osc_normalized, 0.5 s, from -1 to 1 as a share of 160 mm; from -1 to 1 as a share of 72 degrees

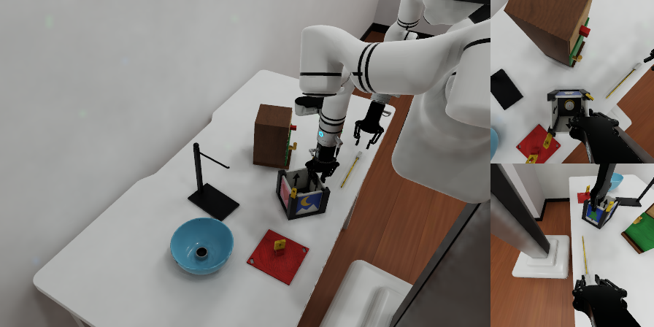R 188 -289 55, 0 50 -87, 100 1 1, 31. L 238 -34 83, 1 0 -100, -70 -72 0, 19. Camera 53 686 799, 37 -63 -68, -85 -52 1

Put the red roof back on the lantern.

[0.000, 0.000, 0.000, 0.000, 0.000, 0.000, 0.00, 0.033, 0.043, 0.245, 0.001, 0.002, 0.003, 0.35]
